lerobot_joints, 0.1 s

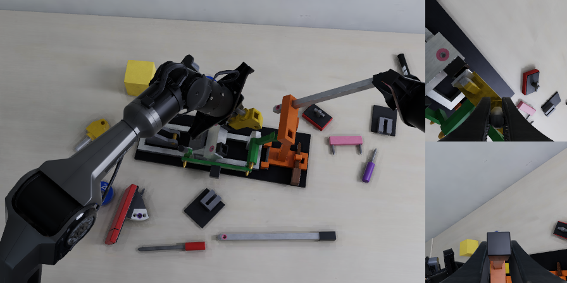R joints -10 81 -71 52 47 -11, 402 -246 322, 73 45 -51, -6 -71 -71, 17. L joints -32 120 -102 -14 49 -75, 429 -11 153, 33 -39 -86, 67 -55 50, 11. Camera -1 -14 951, 40 4 -91, 10 -99 0
{"right_j1.pos": -10.0, "right_j2.pos": 81.3, "right_j3.pos": -70.9, "right_j4.pos": 52.5, "right_j5.pos": 47.5, "right_j6.pos": -10.9, "right_grip.pos": 17, "left_j1.pos": -32.1, "left_j2.pos": 119.9, "left_j3.pos": -101.9, "left_j4.pos": -13.9, "left_j5.pos": 48.9, "left_j6.pos": -74.7, "left_grip.pos": 11}

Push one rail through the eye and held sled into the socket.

{"right_j1.pos": -9.0, "right_j2.pos": 81.4, "right_j3.pos": -69.7, "right_j4.pos": 53.0, "right_j5.pos": 46.2, "right_j6.pos": -11.8, "right_grip.pos": 0, "left_j1.pos": -32.1, "left_j2.pos": 119.9, "left_j3.pos": -101.9, "left_j4.pos": -13.9, "left_j5.pos": 48.9, "left_j6.pos": -74.7, "left_grip.pos": 0}
